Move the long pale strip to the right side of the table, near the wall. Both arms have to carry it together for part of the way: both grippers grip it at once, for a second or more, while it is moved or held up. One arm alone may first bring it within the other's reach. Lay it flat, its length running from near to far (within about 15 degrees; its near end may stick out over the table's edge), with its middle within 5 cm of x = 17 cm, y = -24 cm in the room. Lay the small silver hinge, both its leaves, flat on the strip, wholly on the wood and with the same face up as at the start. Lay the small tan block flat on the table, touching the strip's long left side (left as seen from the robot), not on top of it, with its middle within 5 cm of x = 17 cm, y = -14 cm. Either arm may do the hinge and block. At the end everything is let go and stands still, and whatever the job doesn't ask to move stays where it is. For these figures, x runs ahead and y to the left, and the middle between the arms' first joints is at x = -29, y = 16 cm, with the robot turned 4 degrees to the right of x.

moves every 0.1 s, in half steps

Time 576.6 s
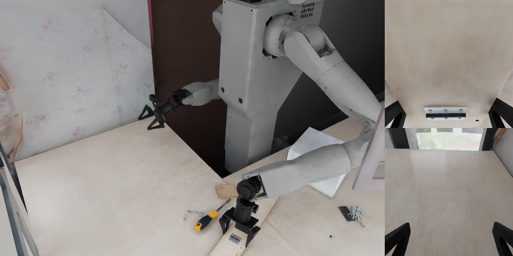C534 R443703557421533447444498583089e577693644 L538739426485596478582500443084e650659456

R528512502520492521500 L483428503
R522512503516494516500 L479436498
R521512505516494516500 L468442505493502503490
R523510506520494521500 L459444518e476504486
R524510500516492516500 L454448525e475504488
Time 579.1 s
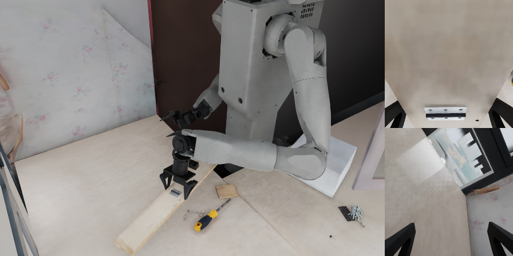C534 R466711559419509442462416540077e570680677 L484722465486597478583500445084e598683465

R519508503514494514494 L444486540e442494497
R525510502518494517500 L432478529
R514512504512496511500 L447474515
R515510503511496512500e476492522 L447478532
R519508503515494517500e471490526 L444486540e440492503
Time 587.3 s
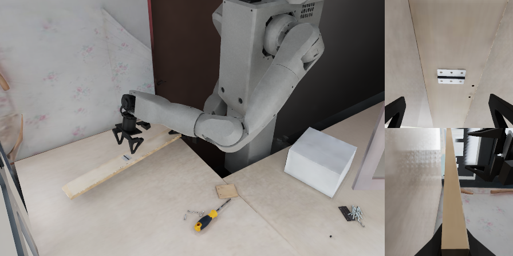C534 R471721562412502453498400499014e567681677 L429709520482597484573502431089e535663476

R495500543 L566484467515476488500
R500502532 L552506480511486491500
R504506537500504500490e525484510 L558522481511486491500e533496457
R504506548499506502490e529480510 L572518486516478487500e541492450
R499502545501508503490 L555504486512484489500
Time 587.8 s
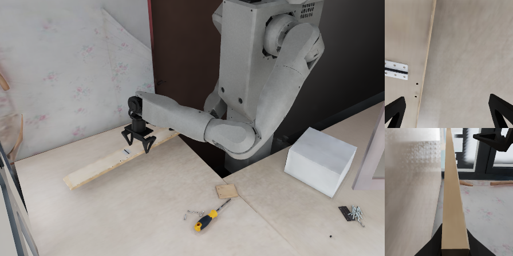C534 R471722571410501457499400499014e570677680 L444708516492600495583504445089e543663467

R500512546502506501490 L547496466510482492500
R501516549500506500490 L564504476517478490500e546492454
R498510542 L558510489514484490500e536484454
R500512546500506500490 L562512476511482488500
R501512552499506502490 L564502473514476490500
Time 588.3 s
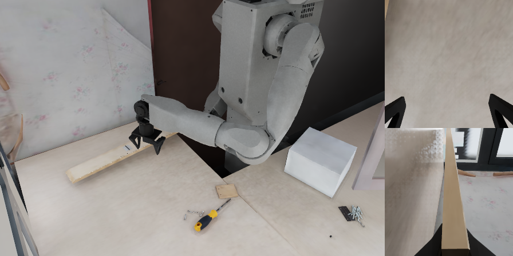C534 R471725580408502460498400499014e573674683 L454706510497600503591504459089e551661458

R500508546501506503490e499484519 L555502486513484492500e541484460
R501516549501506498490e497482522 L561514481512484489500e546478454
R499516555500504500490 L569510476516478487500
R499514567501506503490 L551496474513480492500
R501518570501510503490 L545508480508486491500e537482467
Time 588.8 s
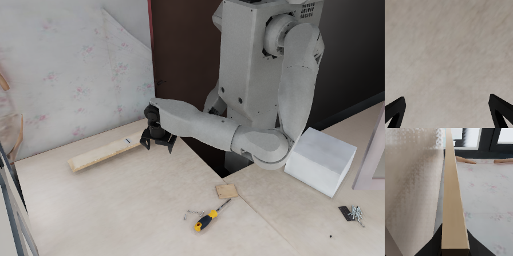C534 R471729595406501466499400500014e575669687 L468703506502599517597502478089e563658449

R505524568500508500490 L528516497504494493500e515474474
R504520563500508500490 L514510500
R501510542 L496498495
R500512536502504501490
R500512536501504503490 L503508502e494474484
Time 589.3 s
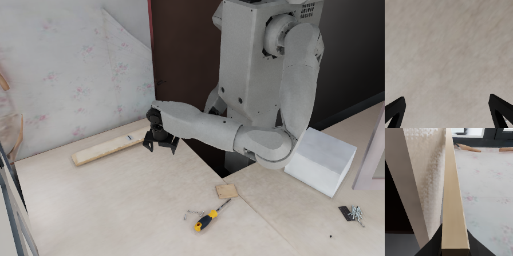C534 R472733606405501470499400499014e579666688 L471705506504598519598500479089e564655446

R498510532 L504508501e492466480
R498514525 L500496493
R500514517e522506481 L493492488
R498512513e526506479 L504506501
R501514510 L506510506e493474486
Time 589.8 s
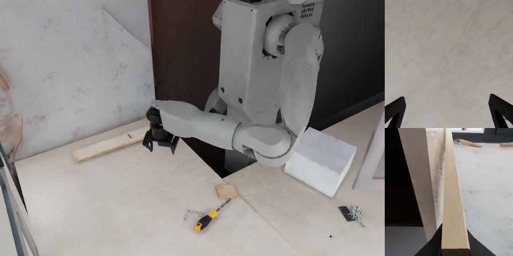C534 R471736610404500471500400499014e581667686 L470704505503598518598501479089e563652444

R501516506 L504506505e491470484
R499518504 L498494496
R499520504 L488488492
R499522504e518512476
R499518504e524510475 L507508504
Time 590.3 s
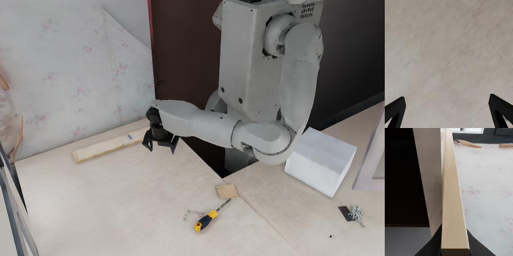C534 R471738610404499471502400499014e582668684 L470704506503598518598501478089e562648442

R502516504 L507506504e495478489
R501516506 Le493476488
R499514509501502496514 L497494493
R499514509 L493492496
R499514509502502497496 L502504501
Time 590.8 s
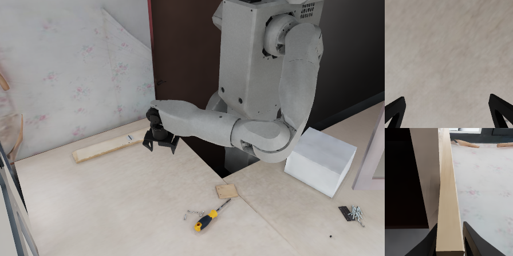C534 R471738609404497471503400501022e584670681 L470704506504598518598500479089e561646441

R501518510502502494488 L505508503
R502520511503502492494
R502512508
R502510508
R501506506
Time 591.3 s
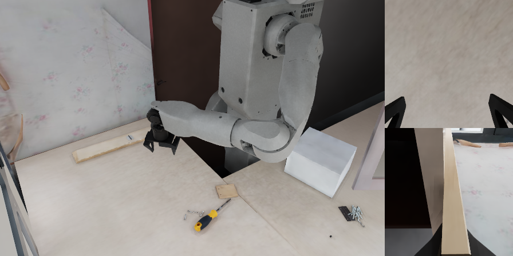C534 R471739609404498471502400501014e584670681 L471705506504598518598500478089e561646441

R501504503501500498521
R500504500501500498521
R502502501500500500512
hold
hold
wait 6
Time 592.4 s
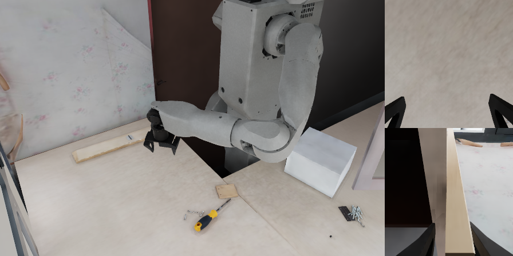C534 R471739610404499472501400500034e584670681 L471705506504598518598500478089e561646441

R500500500500500500515
R500500500500500500515
R500500500500500500508
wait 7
Le500500500
L503500499e503502499
L504502501502500501500e507506500
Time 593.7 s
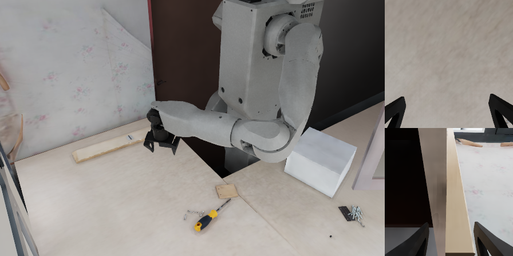C534 R471739610404499472501400500048e584670681 L471705506504598518598500479089e561646441

L506504499503498499500e512510501
L510506499504498501500e516514501
L515512503504498501500e521518502
L518512502506498499500e523520501
L516514501506498499500e525522502
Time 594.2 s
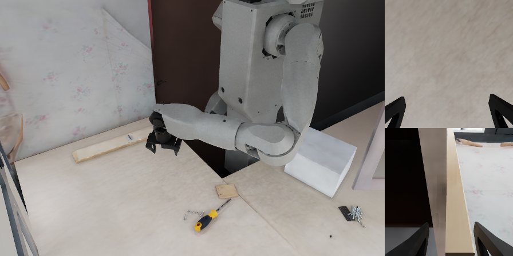C534 R471739610404499472501400500048e584670681 L473706506503597523598501481089e565649441

L519514501506496502500e529524503
L524516500506496502500e534526503
L528518497506496499500e538526504
L528520497506496499500e537528506
L527518499507496500500e542528506
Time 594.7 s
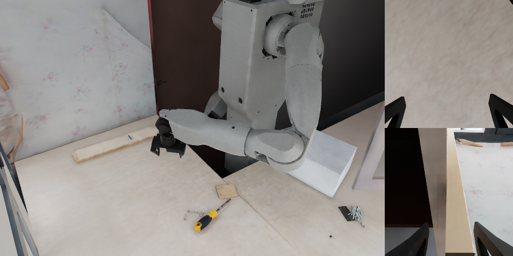C534 R471739610404499472501400500048e584670681 L478709506501596528599503486089e574655442

L531520497507496500500e546528507
L533522493507494500500e549528506
L536522493507494500500e552528508
L539522492506494499500e552526508
L540524491506494499500e554524510
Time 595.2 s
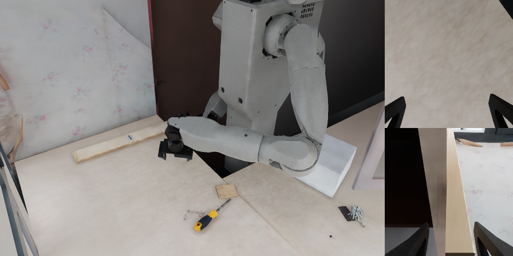C534 R471739610404499472501400500048e584670681 L484713504499594533600504491089e584661444

L543524490506492499500e557522509
L544524489506492499500e558522510
L545524487504492498500e560520511
L546524485503494499500e560518511
L548522486503494499500e561514510
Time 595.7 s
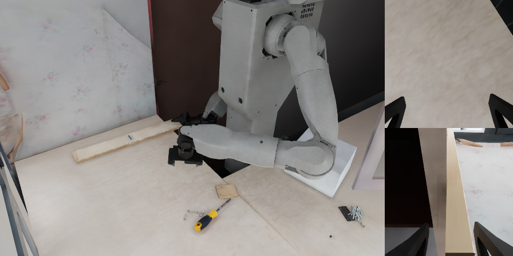C534 R471739610404499472501400500048e584670681 L494718500496593537600505499089e599666446

L551522486504492498500e563512511
L550522483502492497500e563510511
L551522481501494498500e563506511
L553520482501494498500e563504511
L553520482501494498500e561502510
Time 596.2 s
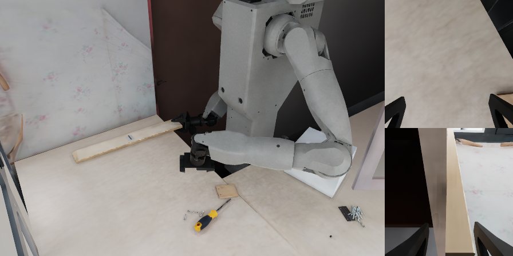C534 R471739610404499472501400500048e584670681 L505721495494592538600504507089e613668449

L553520482499494497500e558500510
L553518482499494497500e555498511
L553516482498494499500e555494511
L552516484497496498500e554492510
L552516484498498496500e549492509
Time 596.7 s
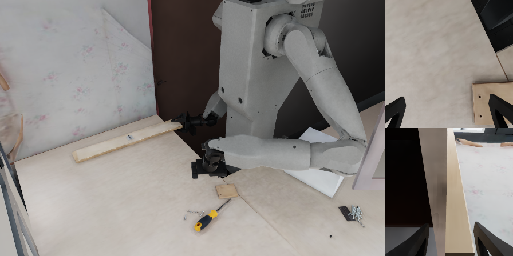C534 R471739610404499472501400500048e584670681 L516725490493593537599503513089e626667451

L549512485498498496500e545490508
L547510484497496498500e546488507
L546510485e543488507
L543510486498498496500e539488507
L542508487496498495500e534488506
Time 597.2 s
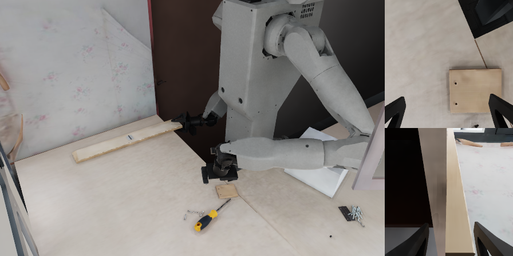C534 R471739610404499472501400500048e584670681 L526726485493594535599502516089e636664453

L537504488e533486505
L536504490497498498500e531486504
L533506491e529486503
L529504493e527488503
L526502493497500498500e522490503
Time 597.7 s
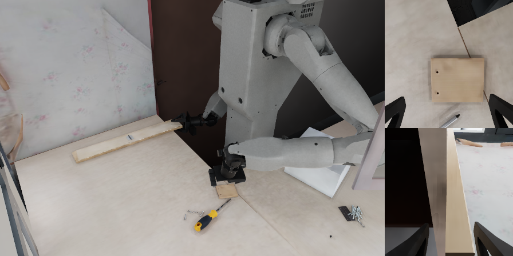C534 R471739610404499472501400500048e584670681 L533727482494594532598500518089e643661453

L523502494e518490502
L519502496e516492501
L515502496e513492502
L511500498e509494501
L506500499498500499500e506498502
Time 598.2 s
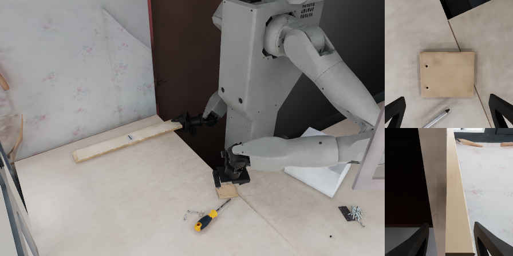C534 R471739610404499472501400500048e584670681 L537727481495595531598500518089e646659454

L503500499e502498501
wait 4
L501500506499500504500
L501502510499500509500
L506506516499500509500
L507508514497500508500
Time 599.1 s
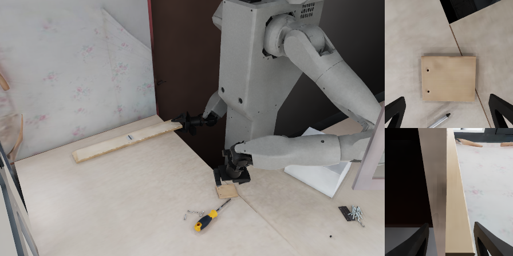C534 R471739610404499472501400500048e584670681 L536728483490595530598505519089e648659454

L504508515497500508500
L504506515499500509500
L504508512500500507500
L506512509499500504500
L503514507
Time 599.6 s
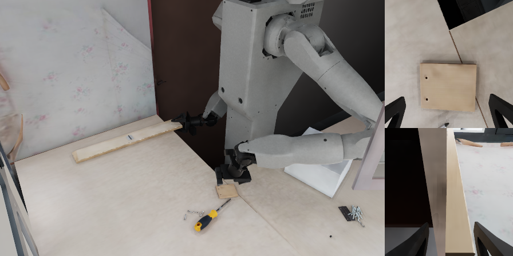C534 R471739610404499472501400500048e584670681 L537730486483594528597512519089e651658456

L503510507501500503500
L499510504
L503516502
L500514500
L499516502
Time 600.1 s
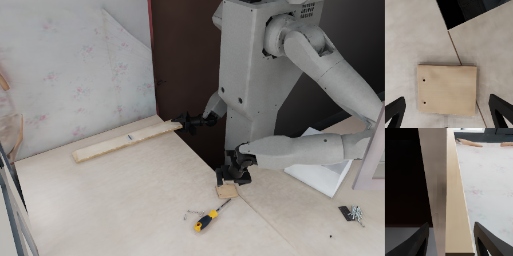C534 R471739610404499472501400500048e584670681 L537732486482594528597513519089e652658457

L499516502
L499516502
L499516502
L499518502
L498516503
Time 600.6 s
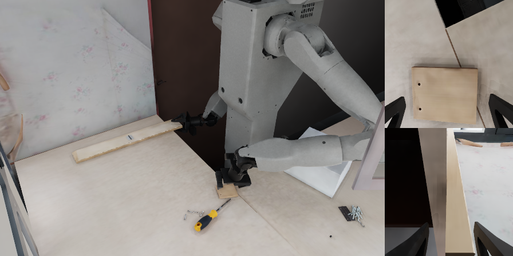C534 R471739610404499472501400500048e584670681 L537736486482594528597513519089e652660458

L497516501
L497516501
L499516502
L499514502
L499516502
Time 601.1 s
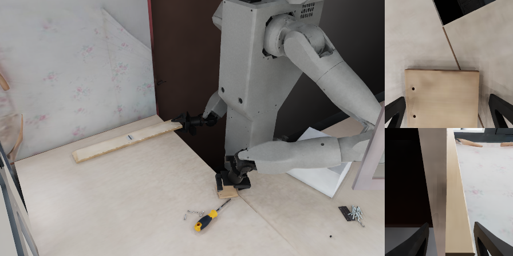C534 R471739610404499472501400500048e584670681 L537739486482594528597513519089e651661459

L499516502
L500500500
L500500500
hold
hold
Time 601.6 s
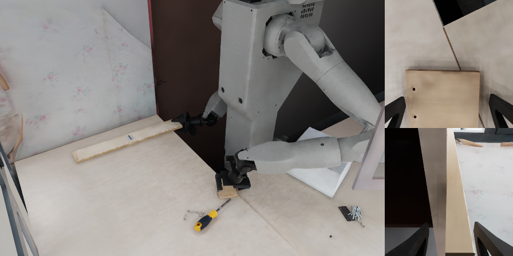C534 R471739610404499472501400500048e584670681 L537739486482594528597513518090e651662459

L494502501
L488502499
L488500499
L492506502501500491500
L494510501503500485500
L494510501505500482500
L494506498504498483500
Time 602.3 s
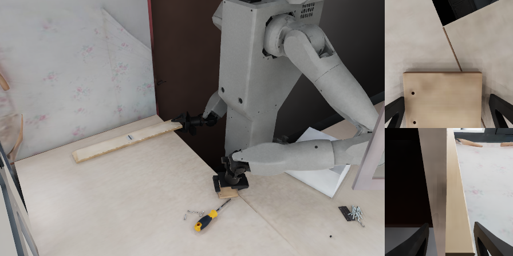C534 R471739610404499472501400500048e584670681 L537740487493595530598502518090e646665459

L494504498501498491476
L496502499501500498476
L500502500500500500488
L501502498500500500488
L500502500500500500488
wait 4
R504498501 L500486500
R509500504 L500472500
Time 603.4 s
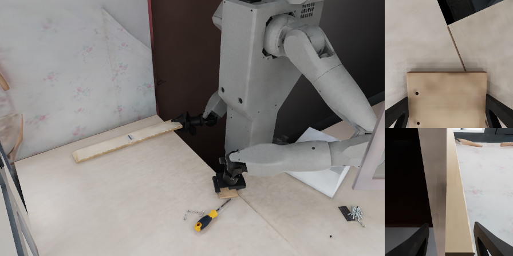C534 R471739610404499472501400500048e585670681 L536740486495595530598500519078e644666459

R522500510 L495448504
R530502513e533486491 L489428505500498500490
R525504512e535488487 L488440507
R527504513 L477458513501498503490
R528502512 L471470519502496501490
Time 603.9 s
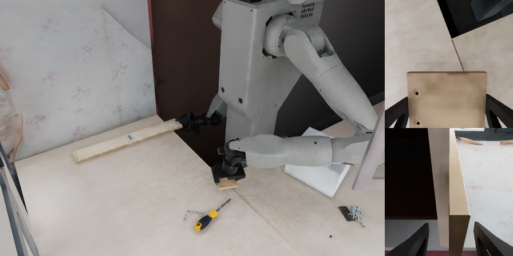C534 R476740612404499472501400500048e590667679 L534728488494595530598499521078e644664457

R527500513 L467472521502494501490
R524502511e529488488 L469476520
R516500506e528494483 L479482513
R516500506500502500505 L483486510499498502490
R517500507500500500505 L484488509
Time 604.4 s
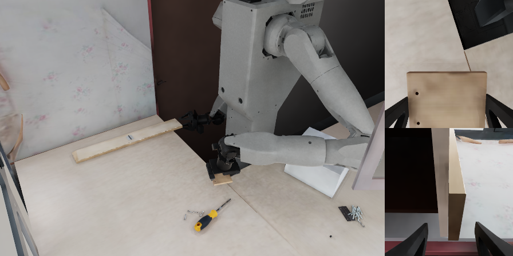C534 R481740615404499473501400500050e595665678 L529725491493595530597499525078e640668458

R517500507 L485488512500498500490
R517502507e526492483 L484488509
R514502504e529494478 L486490507
R514502507 L489492505e492496490
R514500504 L496494502e496492488
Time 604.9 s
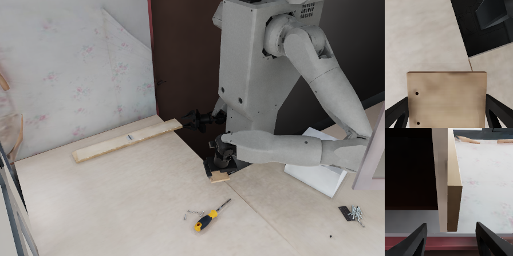C534 R484739616404498473502400500052e599664675 L527724494493595530597499525078e637670459

R509500504 L497492498
R504500501e511498491 L499494494
Re509500489 L498494496
L497494498
L498496499
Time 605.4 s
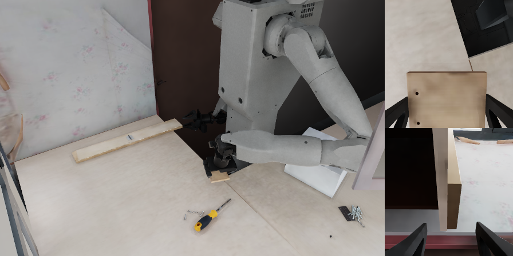C534 R485739616404499472502400500052e601663674 L526724494493595530597499525078e636669458

hold
hold
hold
L499500502502498501490e502500501
L495500504e499502502
L489502509503498502490e493506503
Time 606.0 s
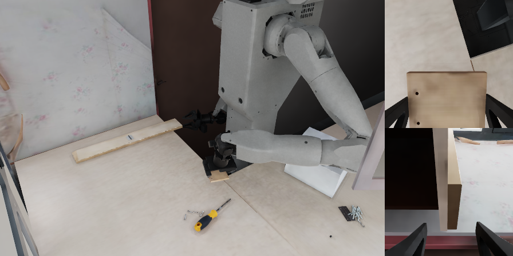C534 R485739616404499472501400500052e601663674 L526724493492595531597499526078e636669458

L483506515506498502490e486510503
L477508520509496501490e481512504
L466508525509496504490e472516505
L459506528509496504490e468518505
L454506532512494503490e462520506
